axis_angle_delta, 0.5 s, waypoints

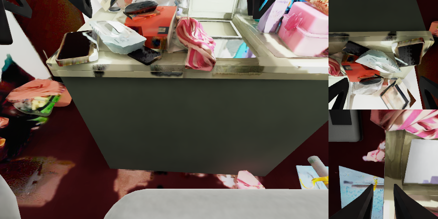R 462 -139 132, -3 0 -100, 100 0 -3, 26. L 334 217 168, 57 0 -82, 0 100 0, 89. Base. Camera 64 59 236, 70 0 -72, 0 -100 0

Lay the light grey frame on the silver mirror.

right position: 0.0 0.0 0.0; gripper: 2.5
left position: 0.0 0.0 0.0; rotation: 0.61 -0.28 -0.74 0.1
base: 2.5 -0.1 0.0
